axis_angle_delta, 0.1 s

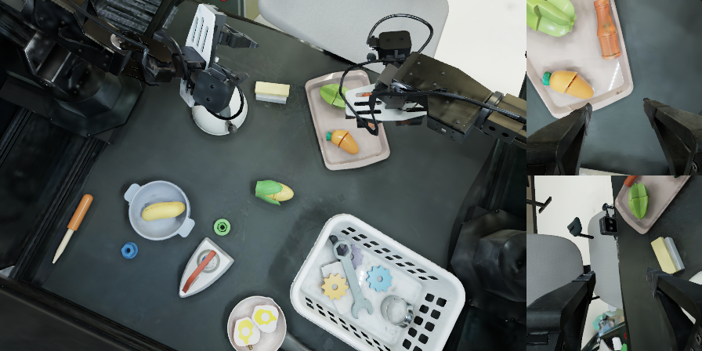R -119 -143 204, -55 60 -58, 68 -7 -73, 47. L -146 125 120, -15 13 -98, -39 90 18, 50. Camera 151 0 756, -17 -7 -98, -40 92 1

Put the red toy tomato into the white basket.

right position: 0.0 0.0 0.0; rotation: 0.94 -0.31 0.12 0.1; gripper: 4.8
left position: -3.6 -2.2 -2.8; rotation: 0.56 -0.18 0.81 7.0; gripper: 4.9
